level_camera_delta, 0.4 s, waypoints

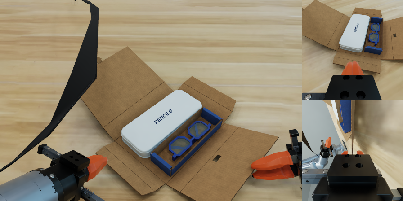R 197 462 259, -94 33 -2, 32 90 -28, 19. L -92 415 252, 42 56 71, 86 0 -51, 0. Camera 521, -1 72 69, 100 1 0

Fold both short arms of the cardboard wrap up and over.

R513462533500500500481 L500500500500500500500
